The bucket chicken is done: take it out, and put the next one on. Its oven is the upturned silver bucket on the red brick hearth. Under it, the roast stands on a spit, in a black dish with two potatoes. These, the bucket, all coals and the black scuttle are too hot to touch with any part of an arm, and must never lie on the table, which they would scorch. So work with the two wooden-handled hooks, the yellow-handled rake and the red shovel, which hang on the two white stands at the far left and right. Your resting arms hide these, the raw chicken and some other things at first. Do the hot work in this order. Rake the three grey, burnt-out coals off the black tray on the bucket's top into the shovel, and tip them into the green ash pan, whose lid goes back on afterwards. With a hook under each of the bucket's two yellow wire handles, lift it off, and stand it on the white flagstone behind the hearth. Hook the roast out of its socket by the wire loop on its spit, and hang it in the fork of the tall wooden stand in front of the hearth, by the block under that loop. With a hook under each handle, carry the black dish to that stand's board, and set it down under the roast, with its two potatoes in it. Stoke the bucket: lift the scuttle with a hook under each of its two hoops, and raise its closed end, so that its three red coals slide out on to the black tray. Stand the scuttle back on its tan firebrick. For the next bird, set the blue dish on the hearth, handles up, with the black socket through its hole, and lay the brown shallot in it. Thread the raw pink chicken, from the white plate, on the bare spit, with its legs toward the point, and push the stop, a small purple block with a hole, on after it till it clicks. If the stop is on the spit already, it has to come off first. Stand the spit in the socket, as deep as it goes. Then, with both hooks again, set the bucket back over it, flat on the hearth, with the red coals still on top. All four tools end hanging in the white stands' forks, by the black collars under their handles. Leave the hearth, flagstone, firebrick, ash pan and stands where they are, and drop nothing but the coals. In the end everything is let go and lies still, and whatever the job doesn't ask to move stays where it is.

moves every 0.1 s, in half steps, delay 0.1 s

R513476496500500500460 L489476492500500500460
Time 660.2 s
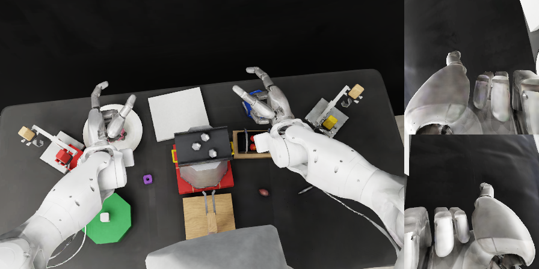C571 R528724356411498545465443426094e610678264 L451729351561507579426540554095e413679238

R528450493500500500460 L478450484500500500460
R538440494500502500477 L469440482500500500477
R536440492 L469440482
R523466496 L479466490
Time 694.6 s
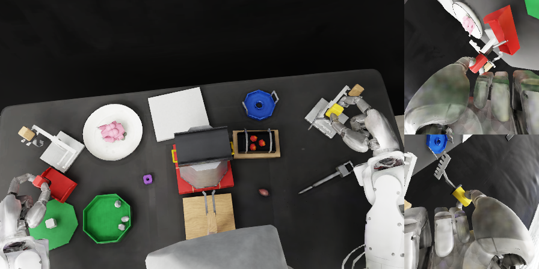C571 R589714332434547558434500425015e595716208 L401737295538550578410502543015e440715174

R578534471497516491490e501496470
R528512489499506496490e500498488
R505502497
R500500500
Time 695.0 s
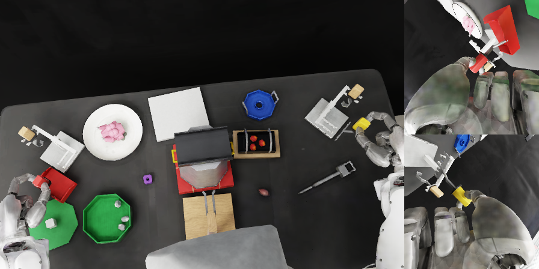C571 R603720327442551564427502432015e595716202 L401737295538550578410502543015e440715174

hold
hold
R500512500 L500498502
R500522500 L500496502
R500524500 L500494500
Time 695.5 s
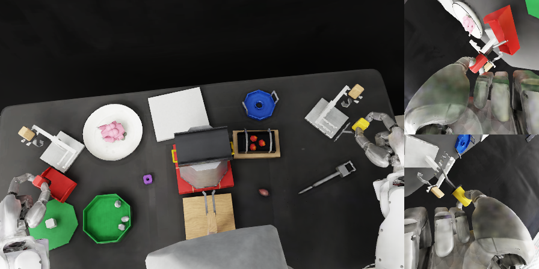C571 R603721327443551564427502432015e595716202 L401737295538550578410502543015e440715174

R500524500 L500494500
R500526500 L500494500
R500526502 L502494502
R498524502 L502494502
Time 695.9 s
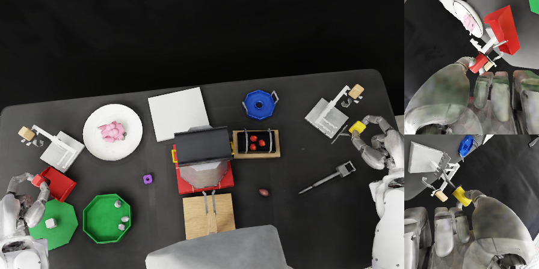C571 R603727327443552564427502432015e594716201 L401736295538550578410502543015e440715174

R498522500 L502494500
R500524500 L502496502
R500524502 L502496502
R495522505 L505498509
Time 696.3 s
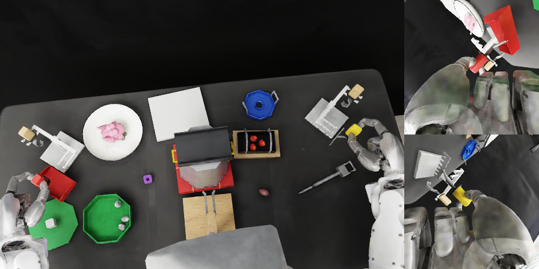C571 R603732327443552564427502432015e594716201 L401735295538550578410502543015e440715174

R493520507500498502490 L509502516
R493514507 L511504518
R490510508 L513506520
R490508508 L513508520
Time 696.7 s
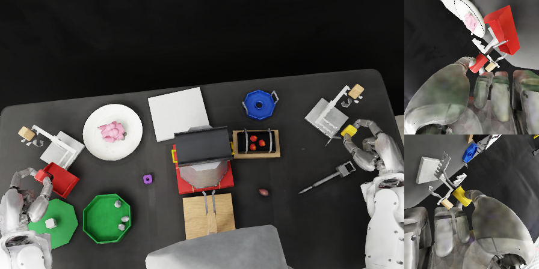C571 R601736329442551563427501431015e593717203 L403735299538550578410502543015e440716176

R490506508 L513508520
R492506509 L511506520
R492506509 L511506520
R490506508 L513506520
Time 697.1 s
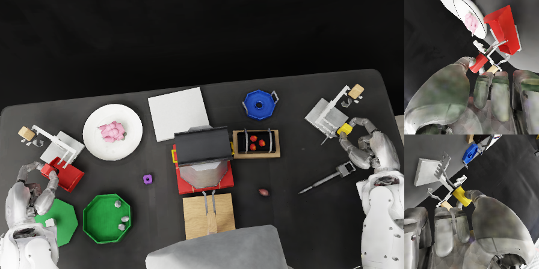C571 R599738330441551563427501431015e592717204 L405737303538550578410502543015e441717179

R488504510 L512506522
R485502514 L512504522
R485502516 L512502522
R483500517 L513500520
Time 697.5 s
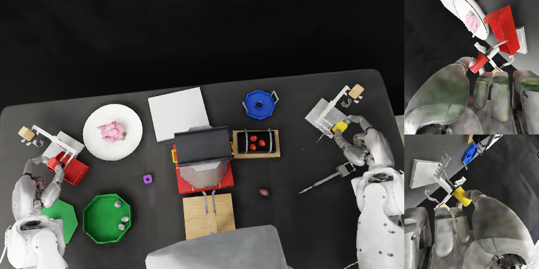C571 R596739333441551563427501431015e591718206 L408738307538550578410502543015e441718183

R483500517 L513500520
R483500517 L512500522
R483500517 L512500522
R490508510 L508508514
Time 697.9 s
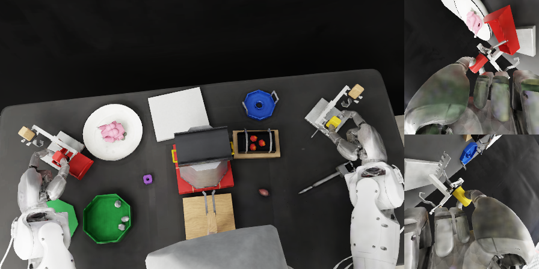C571 R592739337441551563427501431015e590718209 L411738312538550578410502543015e442719186

R497514504 L503516505
R500510500500502500535 L500510500498502500534
R500502500502500500535 L500502500498502500534
R500500500500500498527 L500500500500500500526
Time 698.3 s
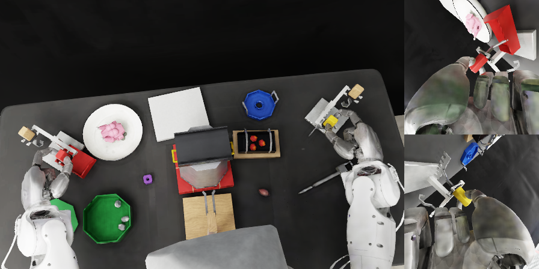C571 R592741337442551563427501432029e589718210 L411740313539550577410503544029e442719188

R500500500500500498505 L500500500500500500505
hold
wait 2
R502454502 L500454498
R503408505 L499408496
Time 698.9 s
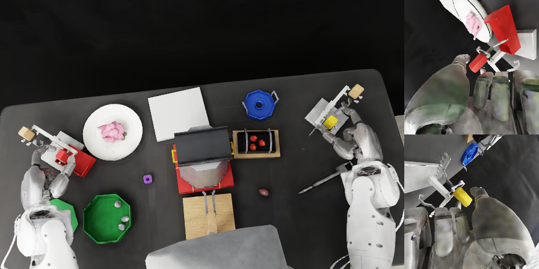C571 R592739337442551563427502431044e590718210 L411738313539550577410503544044e442719187

R519412522 L488406465
R532432538 L481418436
R522464526 L489460457
R507490507 L498492489
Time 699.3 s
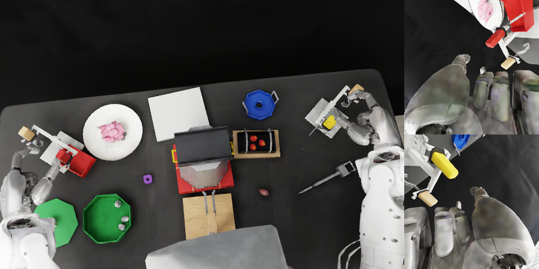C571 R596723342442551563427502432044e593717214 L409720305539550577410503544044e440717182

hold
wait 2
L500508498499502504500e495496495
L499524494496510511500e476486486
L497546483493522519500e450472475
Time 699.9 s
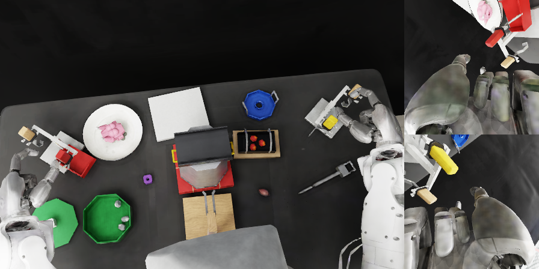C571 R596723342442551563427502432044e593717215 L409722304540553575412500547044e436715179

L495566471488532524500e431456466
L492582456483538529500e419442465
L484590438480544531500e412428468
L477590423477548528500e413418477
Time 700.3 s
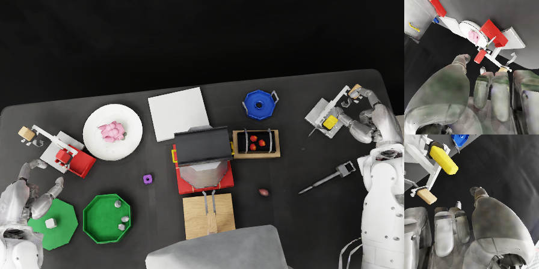C571 R596723342442551563427502432044e593717215 L408736297545566559426491566044e424706173

L471582412473548526500e419414488
L467568409474546522500e430416496
L468552415476540518500e444426504
L471534432481530513500e460442507
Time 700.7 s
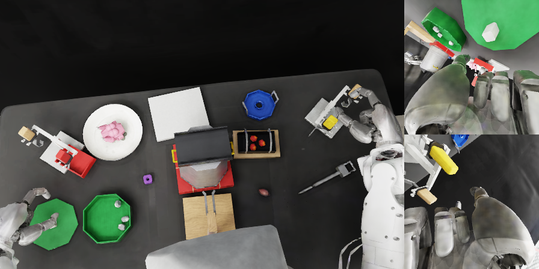C571 R596723342442551563427502432044e593717215 L402752279548583529454495589044e409690171

L481516458489518506500e477464506
L493504484495508503500e491486503
hold
hold
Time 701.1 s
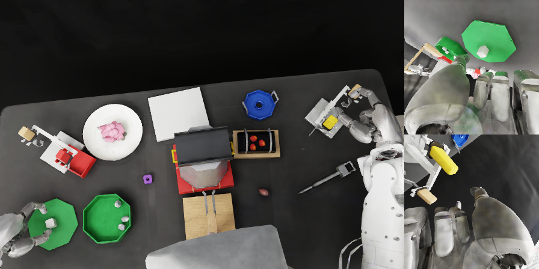C571 R596723342442551563427502432044e593717215 L398756271547587518465500593045e404683172

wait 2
L502510500
L502520500
L500522502
L500520502
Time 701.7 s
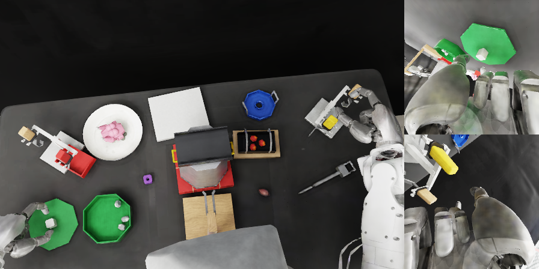C571 R596723342442551563427502432044e593717215 L399758271547587517465500594045e404684172

L502520502
L502520502e496500511
L500520502e494498513
L496520501
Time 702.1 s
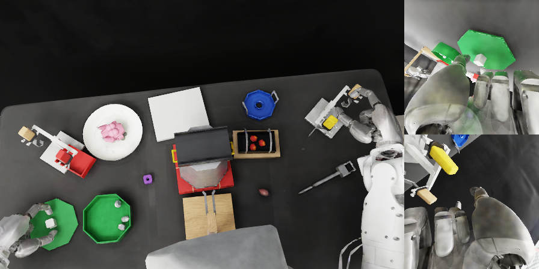C571 R596723342442551563427502432044e593717215 L399763271547587517465500594045e404686174

L500510500500498498462
L502502500500500498462
L500500500500500500486
L500502500500500500492
